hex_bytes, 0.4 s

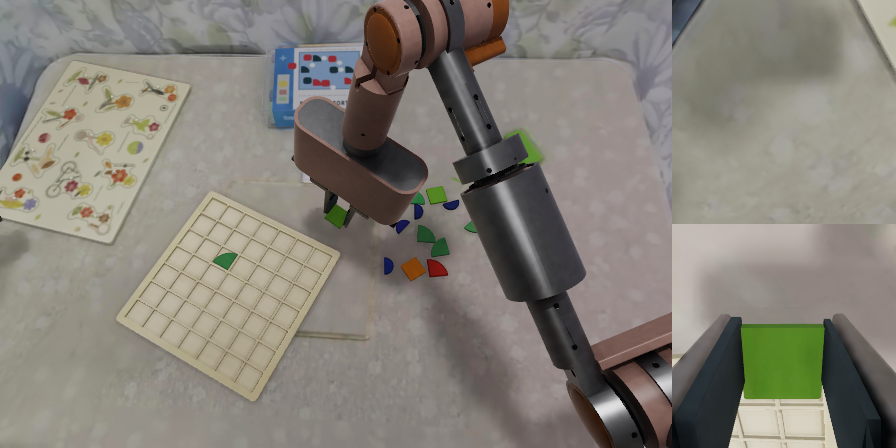R -9 516 261, -15 99 3, 81 14 -57, 24. L -491 491 225, -1 100 -1, 76 1 65, 78. Camera 582, -3 91 42, 100 3 0

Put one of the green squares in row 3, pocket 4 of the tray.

3975289128E07AC718BF0800800800800800800000
